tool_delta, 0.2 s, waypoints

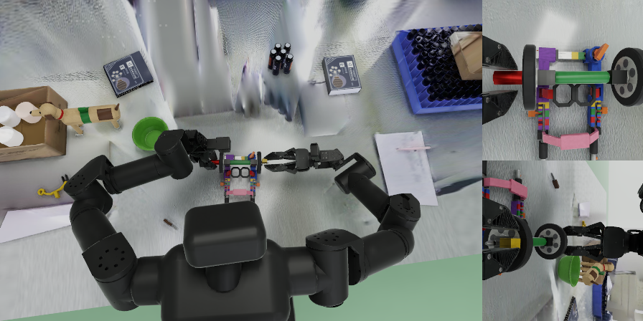R 93 1100 338, -97 25 1, 1 -1 100, 24. L -113 1116 338, 27 96 -2, -2 -1 -100, 28. Camera 1224, -1 96 30, 100 1 0

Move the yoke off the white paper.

R501500491500500500501 L499499490501500499501
